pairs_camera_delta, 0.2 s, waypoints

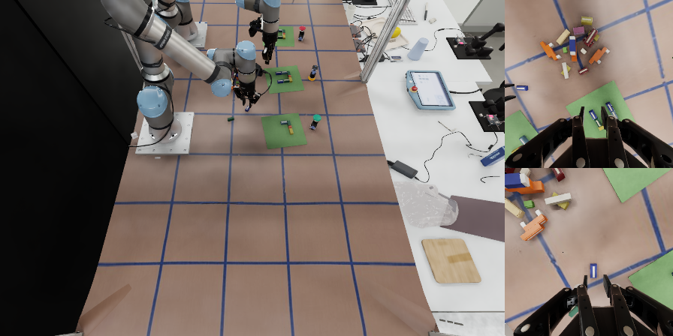R -24 -320 1287, 0 47 88, 90 38 -20, 34. L 81 -552 1312, 0 47 88, 38 -81 44, 35. Camera 1033, 0 -47 -88

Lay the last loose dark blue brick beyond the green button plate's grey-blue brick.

R: position x=-1 y=-1 z=+2 rotation rx=+0.0 ry=-0.1 rz=-0.2 grip=+1 | L: position x=+0 y=+0 z=+0 grip=-1
